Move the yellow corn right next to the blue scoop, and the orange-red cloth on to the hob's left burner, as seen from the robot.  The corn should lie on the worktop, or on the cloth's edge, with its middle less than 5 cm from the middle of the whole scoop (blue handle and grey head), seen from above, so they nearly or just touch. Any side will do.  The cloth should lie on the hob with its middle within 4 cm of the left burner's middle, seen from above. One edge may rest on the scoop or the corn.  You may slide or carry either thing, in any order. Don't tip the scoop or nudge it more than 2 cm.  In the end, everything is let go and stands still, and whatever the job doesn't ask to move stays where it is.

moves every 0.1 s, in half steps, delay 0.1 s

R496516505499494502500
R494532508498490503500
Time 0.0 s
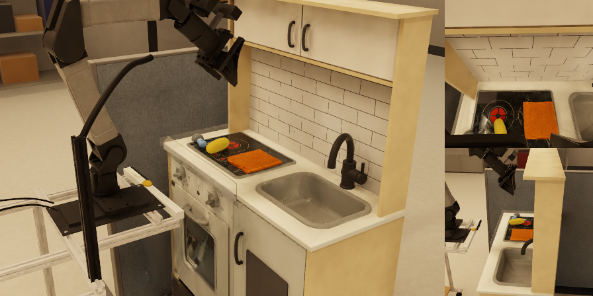C522 R503585573563566540553501415073

R487574518493478510500
R475618526488466516500
R465656534482454521500
R463672542480446523500
R468672546480444520500
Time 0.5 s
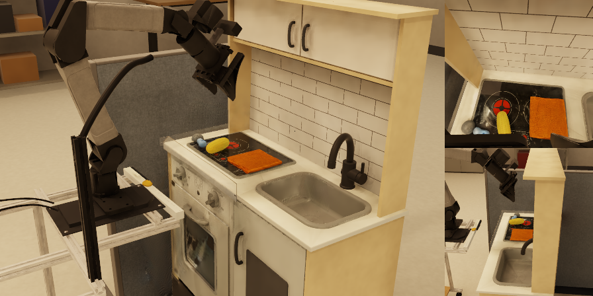C522 R500598576554571546565500424073

R469664544482446517500
R474628535486456512500
R480596527490464507500
R487560518495476504500
R488542509496486502500
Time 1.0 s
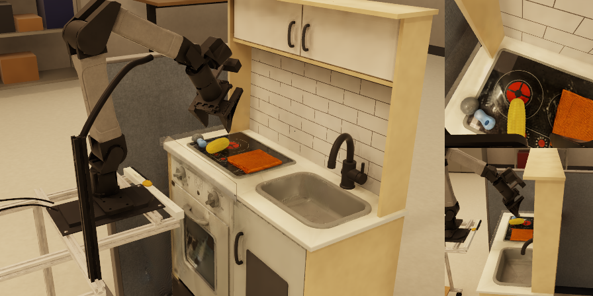C522 R497621583534579550582501443073

R487538500496492505500
R482540497494494508500
R480540493493494510500
R479542492492494511500
R480538493493496510500
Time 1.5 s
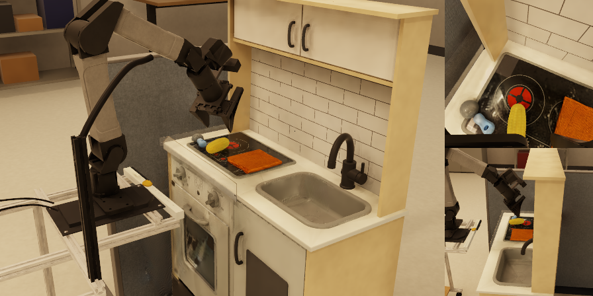C522 R497621585535578552584499446073

R485526494495498506500
R491510498
hold
R502496501
R503496500
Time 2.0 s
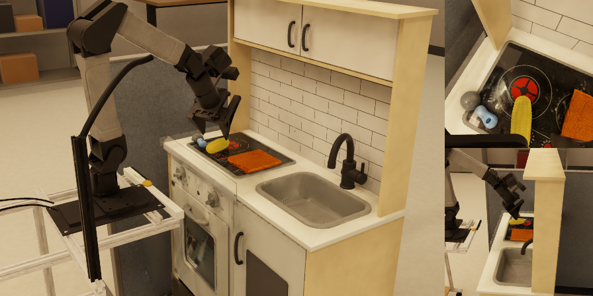C522 R495626583530581550585501447073

R503496500
R502496501
R502496501
R503496500
R503496500
R502496501
R502496501
R502496501
R502496501
R502496501
R503496500
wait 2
R498502499500504500491
R494508495500506500491
R497526500500512500485
R499546504500518500491
R502552504500516500494
R506556502497512500506
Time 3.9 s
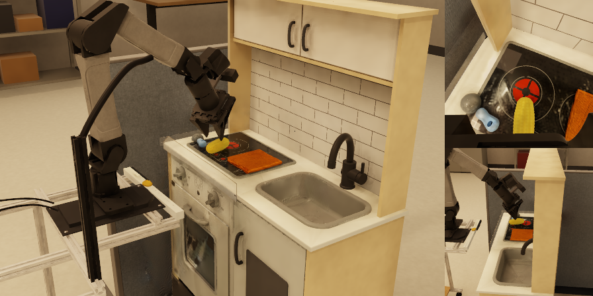C522 R494628585532580551584502445050

R508546499497510500500
R507536498496508499500
R504526495496506499500
R502522494497506500500
R499524492496504502500
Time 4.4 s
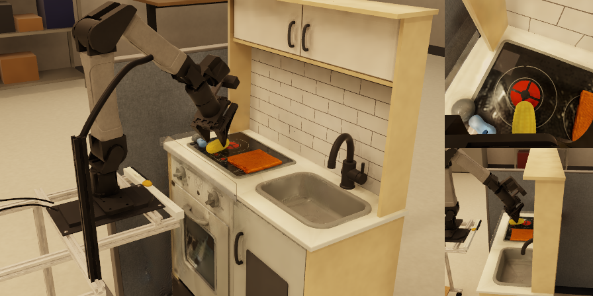C522 R495632586534579551582501443053

R496524489495504504500
R494526488494504505500
R492526487494504505500
R494522488494504505500
R497514490496504502500
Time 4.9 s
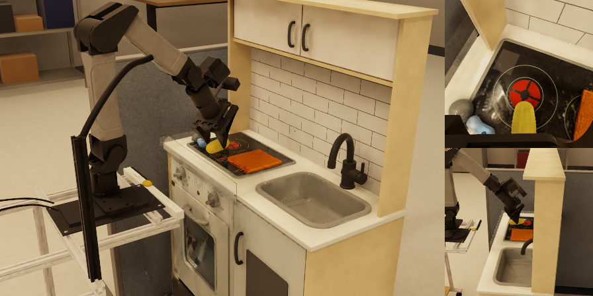C522 R495634586534580550582502442053

R501504496
hold
hold
hold
hold
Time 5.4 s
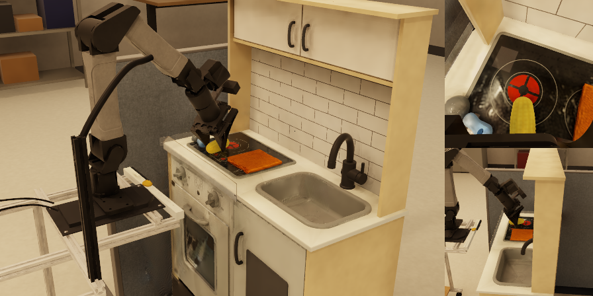C522 R495636585534581548581501441053

R502498501500500500470
R500498500500500500470
R500498500500500500484
R500498500500500500495
R499498502500500500495
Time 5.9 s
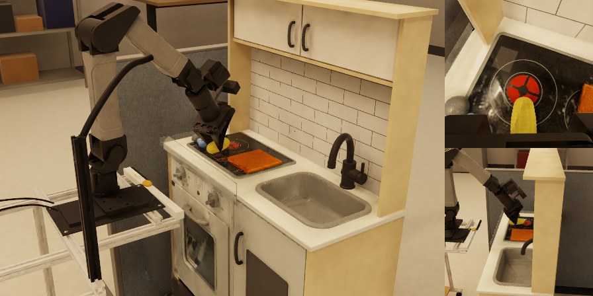C522 R495636585534581548581501441029

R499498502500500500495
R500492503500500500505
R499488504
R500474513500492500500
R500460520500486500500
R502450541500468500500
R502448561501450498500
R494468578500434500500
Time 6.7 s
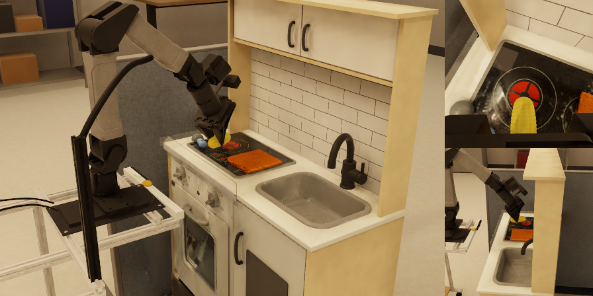C522 R497631588533580550584500445029

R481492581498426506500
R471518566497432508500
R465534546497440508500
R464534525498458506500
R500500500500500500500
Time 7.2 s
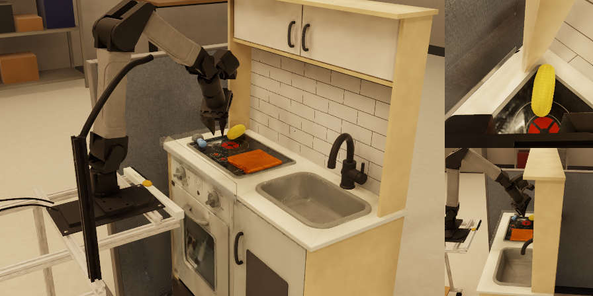C522 R496632601514581557597500476024

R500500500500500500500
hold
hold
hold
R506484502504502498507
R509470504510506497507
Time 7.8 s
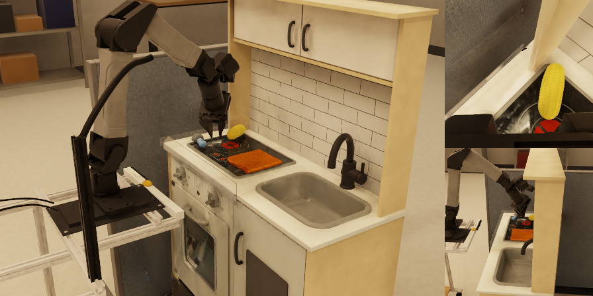C522 R495633601512581557598501479025

R522454514522516494540
R538438523533526490540
R558438533544534485531
R569446542549536482510
R561460538542532484500
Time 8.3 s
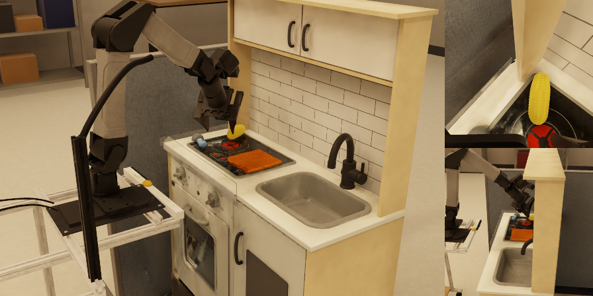C522 R499629604521574564595501468073

R550466533534526485500
R539470524524516488500
R526478515514510491500
R516488505509506494500
R510494500504506498500
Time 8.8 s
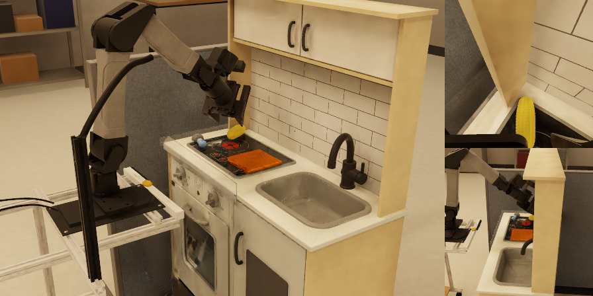C522 R506625609533561572591501458073

R505498496
R505498496
R505500496
R502500497
hold
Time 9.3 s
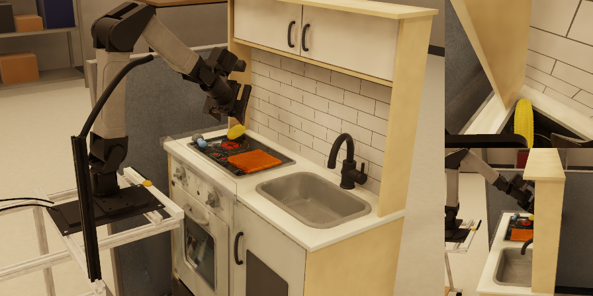C522 R506625609535560572590501456073

hold
hold
hold
R505504506501498498490
R509510512501498498490
R516528522500498500485
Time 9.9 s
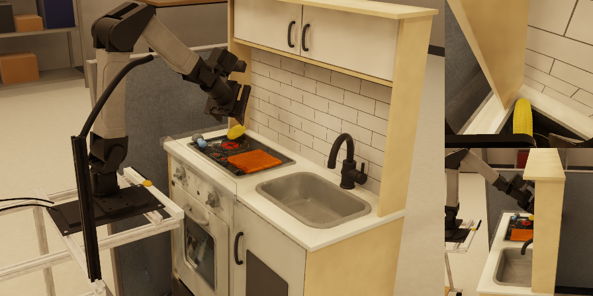C522 R507625609536559572589501455064

R520548533499496502493
R520554533499496502494
R520540533501496498505
R522512531505498494500
R520498530506498492500
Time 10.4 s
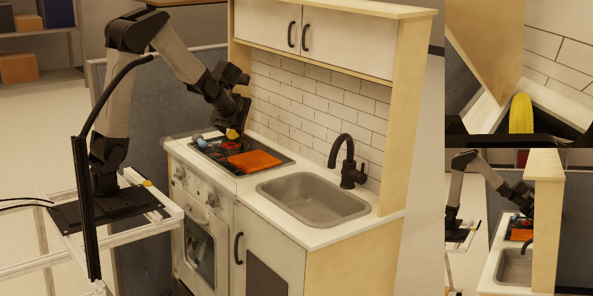C522 R508636610534562571589502455053

R517492528505498494500
R512494524504498495500
R509494522
R509496522
R507496520
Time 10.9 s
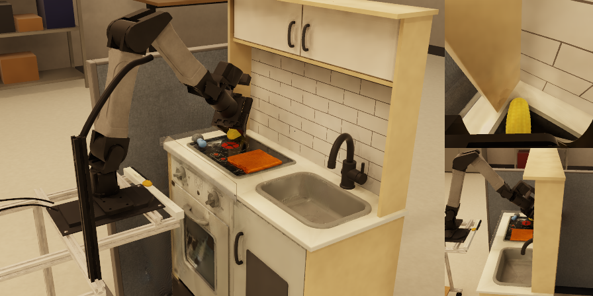C522 R510635611536560572589501455053

R506496519
R504496518
R502496511
R501498506
hold
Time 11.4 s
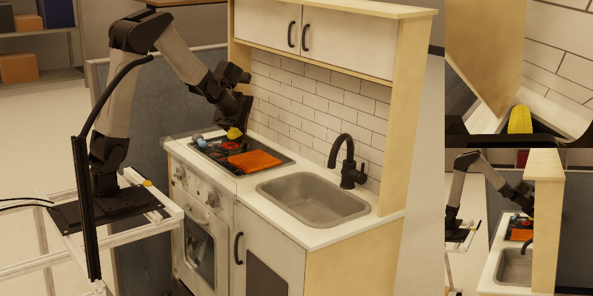C522 R511635614535559572590500456053

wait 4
R499504502500500500488
R498506503500500500488
R498506503500500500480
R499504502500498500486
R500502500500500500491
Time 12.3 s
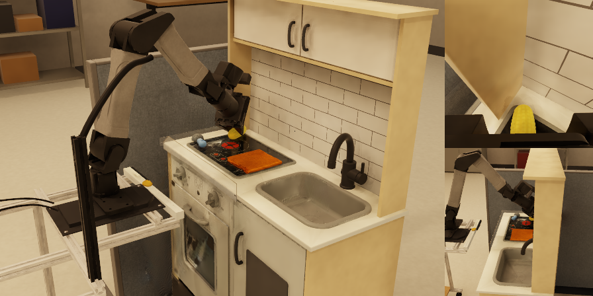C522 R510636614535559572590500456031

R500502500500500500493
R500502500500500500493
R500502500500500500493
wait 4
R497494498
R495488496
R486472489499494502490
R478456483499486502490
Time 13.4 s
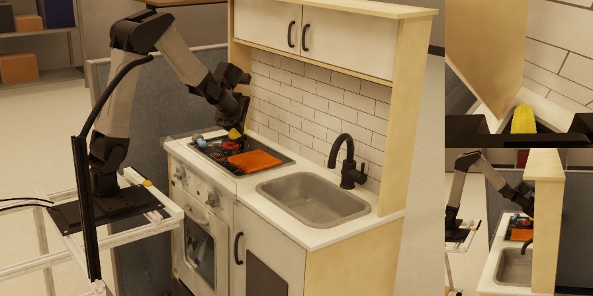C522 R511636614535559573590500456030

R447448460499468502504
R419440441500450500500
R408464436503444500500
R400506437498444503500
R410542457495458506500
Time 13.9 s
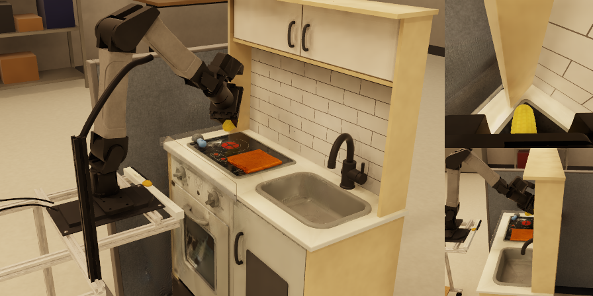C522 R504627608524557579596498472030

R423552472496470509500
R445532484498482506500
R465516494502488501500
R477506498503490500500
R480502497504492498500
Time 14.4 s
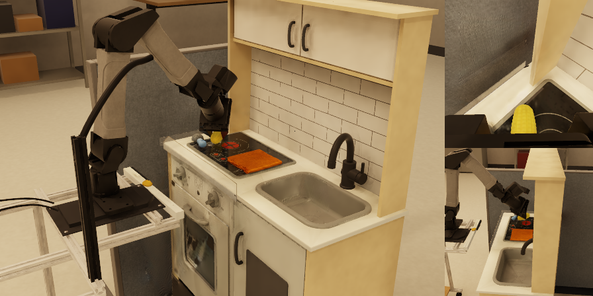C522 R496635604513561579599501483030

R481500498503492500500
R480502497503492500500
R480500497503492500500
R480500497503492500500
R484498498503492500500
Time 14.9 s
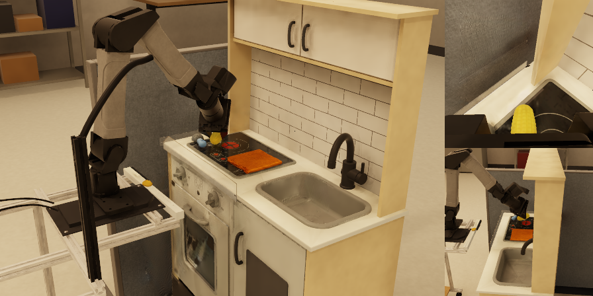C522 R495635604512560579599501484030

R488496499
R490496497
R492496497
R497496498
hold
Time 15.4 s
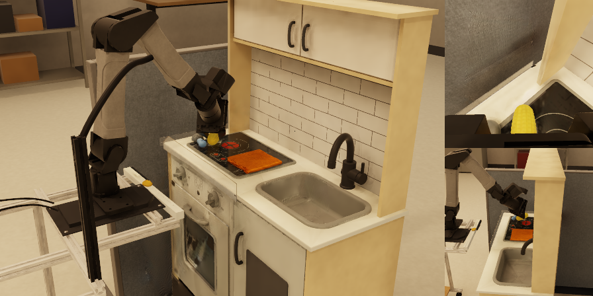C522 R493636604510559580599501487030

hold
hold
hold
hold
hold
hold
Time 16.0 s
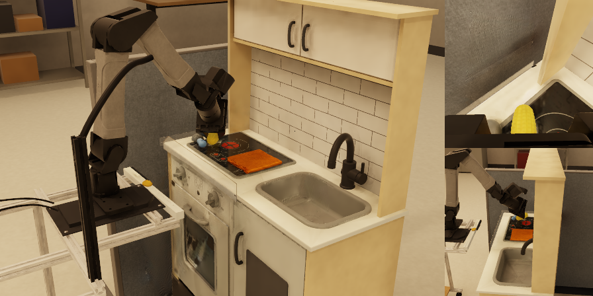C522 R493635604510559580599501487030

hold
R504498501
R504496501
R504496501500502500514
R504498501500502500511
R504496501500502500507
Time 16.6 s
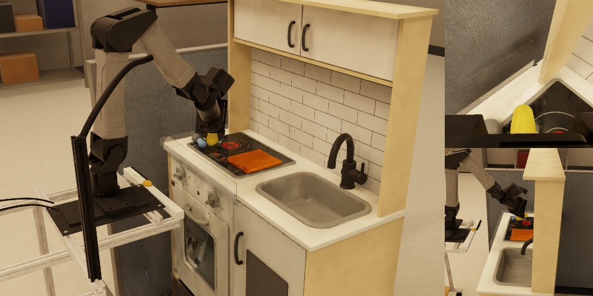C522 R493636603509559580599501487039

R504496501
R503496502
R503496502
R504496501
R504492501
R504488498
R503478492
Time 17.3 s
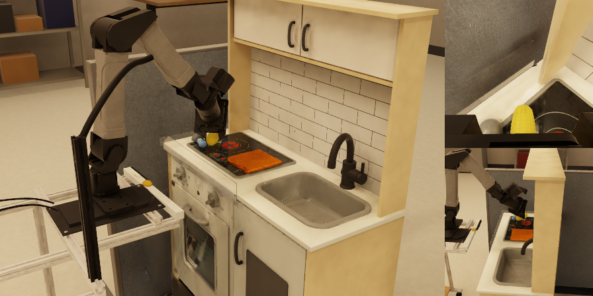C522 R493635603509559580599501487039

R501470488
R498462483
R498460479
R517466458493520502500
R531474438486538505500
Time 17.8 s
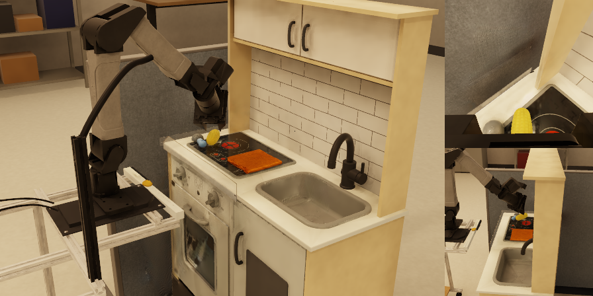C522 R493627602511558580599500486039

R553494420481558508479
R569510409478572513479
R577526405476580515489
R578530403477584518509
R578532403478584519500
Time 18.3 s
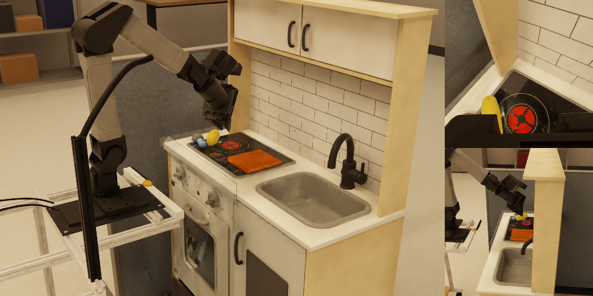C522 R503624589535565567589500454020

R581534403480584520500
R575544404482582524500
R567552405482580527500
R546550422485564526500
R531544438489552522500
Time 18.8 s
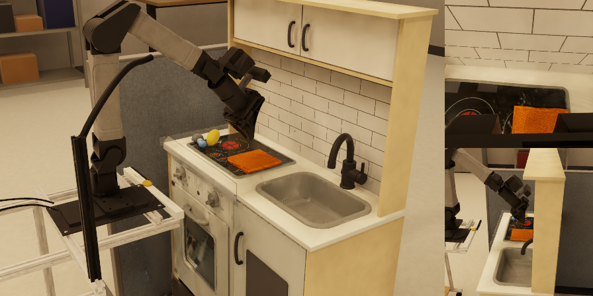C522 R518624575554573542560501420019

R513538460491532516500
R502536474492520514500
R498536483493512512500
R500534487494508511500
R498532489496508509500
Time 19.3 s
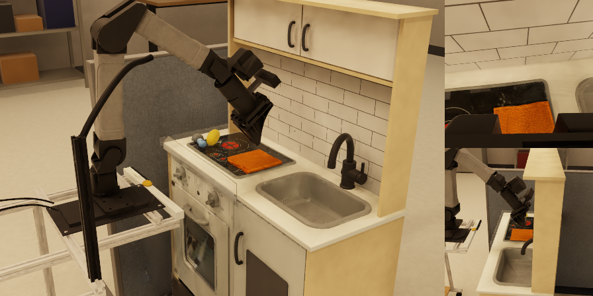C522 R522626568557577529544501410019

R500532490494506508500
R500526490495506506500
R500516493
R501504496
hold
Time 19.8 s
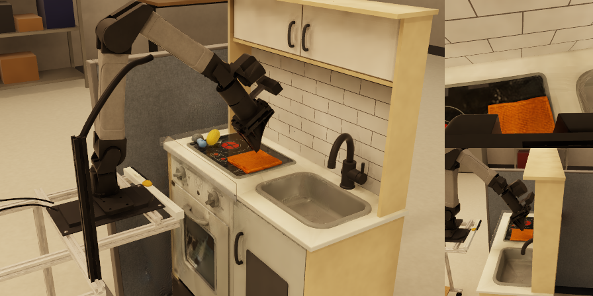C522 R521630567554580525541501409019

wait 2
R498510499
R496522495
R496532495
R495542496
R488546496
R484544495
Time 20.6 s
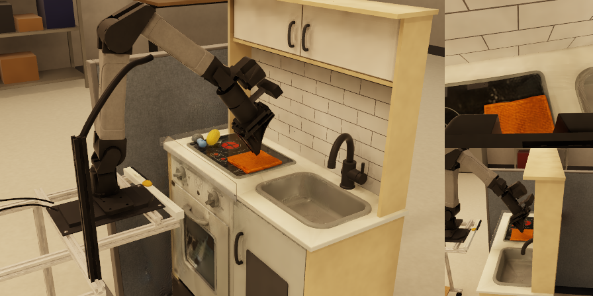C522 R521632566554580524540501408019

R484534495
R487526498
R485524496
R479524494
R474524498499492504500
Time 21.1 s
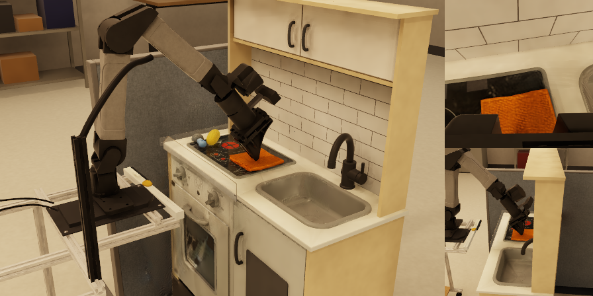C522 R521635566556579525540501408019

R469524504499488504500
R462524521498478506500
R455524536498468506500
R447524550498458506500
R441524566500448507500
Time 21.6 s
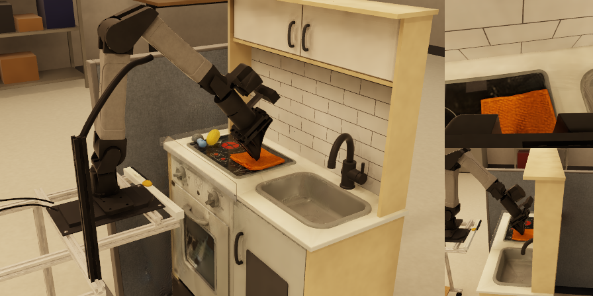C522 R521635567557578527544499410019

R435526573498444509500
R433526572500442510500
R436526572500442510500
R438526569497444510500
R441526568497444510500
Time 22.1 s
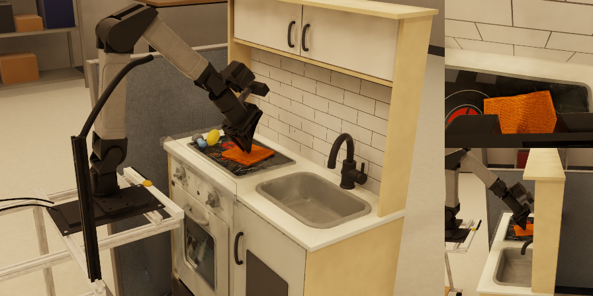C522 R516635579549577541566498425019

R440524570497442510500
R438524563496444512500
R438524559496446512500
R442524547496456512500
R446524535496464512500
